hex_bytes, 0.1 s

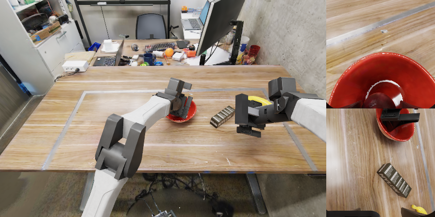R 304 510 405, -40 78 48, 14 -47 87, 73. L 59 608 542, 30 70 65, 90 1 -43, 67. Camera 634, -1 73 69, 100 2 0

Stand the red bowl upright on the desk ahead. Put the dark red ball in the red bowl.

7648617F77BB84288C0008288007978027F580419D
